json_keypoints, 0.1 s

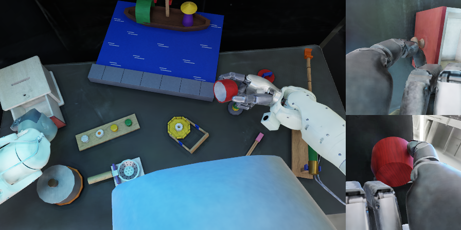R 452 -139 187, -26 93 26, -84 -35 41, 59, tips -49 -62 202, -47 -133 201, -20 -77 98, -1 -80 91, 17 -86 81. L 417 419 96, 15 63 -76, 96 -28 -4, 0, tips -37 94 187, -38 99 187, -20 75 101, 0 78 94, 18 84 83. Camera 173 44 791, 36 -4 -93, -11 -99 0
{"right": {"points": [483.6, -250.0, 156.1, 484.9, -124.6, 171.3, 418.7, -152.5, 203.6], "thumb": [-48.7, -62.1, 201.7], "index": [-47.3, -133.0, 201.1], "middle": [-20.2, -76.9, 98.3], "ring": [-0.6, -80.0, 91.4], "little": [16.8, -86.3, 80.9]}, "left": {"points": [399.4, 344.0, 187.8, 427.0, 416.4, 95.6, 407.8, 422.0, 96.5], "thumb": [-36.8, 94.2, 187.0], "index": [-38.5, 99.2, 187.0], "middle": [-20.3, 75.3, 100.6], "ring": [0.5, 77.8, 94.5], "little": [18.3, 83.9, 82.9]}}

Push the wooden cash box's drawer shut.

{"right": {"points": [483.7, -250.1, 155.9, 467.1, -132.3, 180.0, 437.0, -145.0, 194.7], "thumb": [-48.7, -62.0, 201.7], "index": [-47.2, -132.7, 201.1]}, "left": {"points": [397.5, 342.0, 178.3, 425.2, 414.2, 86.0, 406.0, 419.8, 86.8]}}
